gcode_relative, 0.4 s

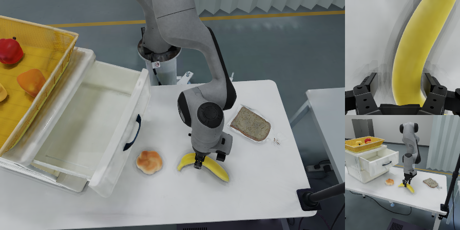R 660 74 27, -1 0 -100, 89 -45 0, 60. Camera 939 -54 862, -50 5 -87, 16 99 -3

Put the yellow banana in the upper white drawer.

G91 G1 X0.6 Y0.0 Z0.1 A0.0 B0.0 C0.1 S2.5
